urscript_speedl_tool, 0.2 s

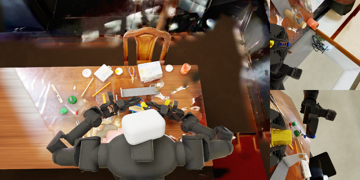R 70 1173 291, -95 1 30, 28 38 88, 35. L 28 1110 323, 92 10 38, 36 -60 -72, 8. Camera 1325, 0 94 33, 100 0 0

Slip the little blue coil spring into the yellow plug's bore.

speedl(in_tool([0.000, 0.000, 0.000, 0.00, 0.00, 0.00]), a=5) # right
rq_move(255) # right
speedl(in_tool([-0.023, -0.001, 0.006, 0.00, 0.00, 0.00]), a=5) # left
rq_move(255) # left
